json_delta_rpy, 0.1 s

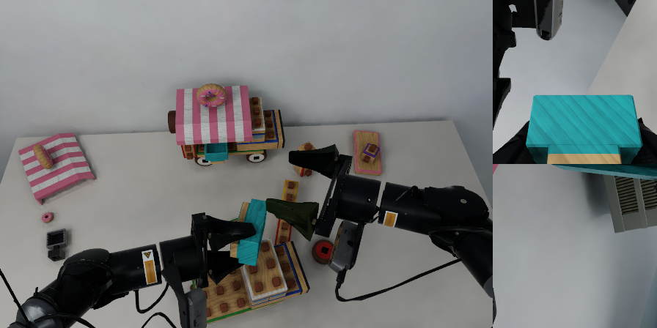R 281 -57 328, 39 90 -18, -87 43 23, 98. L 217 7 253, 24 -96 -17, -35 8 -93, 52. Camera 14 15 800, 54 -3 -84, -5 -100 0

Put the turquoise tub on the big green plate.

{"right": {"position": {"x": -8.7, "y": 1.7, "z": -11.7}, "rotation": {"roll": -0.4, "pitch": 1.7, "yaw": 1.8}, "grip": 1.00}, "left": {"grip": 0.11}}
